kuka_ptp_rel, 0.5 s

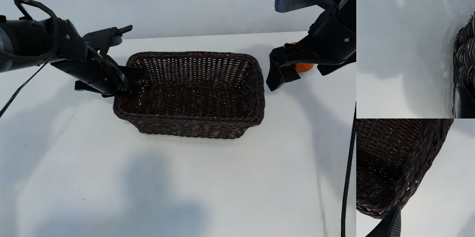R joints 15 93 -76 7 67 -7, 329 -190 180, 13 14 -98, 35 -93 -9, 100. L joints -19 109 -68 -20 34 -1, 388 128 69, 26 -31 -91, -7 -95 30, 13. Camera 57 9 506, 51 2 -86, -1 -100 -3

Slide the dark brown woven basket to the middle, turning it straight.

L: PTP_REL {A1 -1.10, A2 0.13, A3 1.61, A4 2.70, A5 -2.96, A6 -5.53}
L: GRIP(0.0)
